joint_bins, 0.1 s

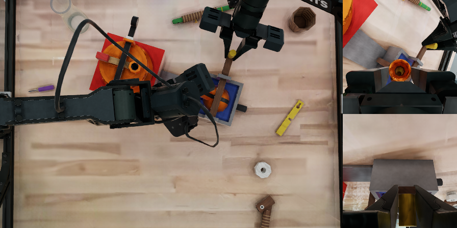R joints -42 128 97 -80 -36 57, 167 -133 82, -62 21 -76, -30 -95 -1, 16. L joints 6 115 85 -27 -14 76, 87 -32 116, 29 -54 -79, 32 -72 61, 38. Camera -4 4 865, 4 1 -100, -1 -100 -1

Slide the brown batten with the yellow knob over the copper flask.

128 128 128 128 128 128 0 127 130 131 126 127 128 0
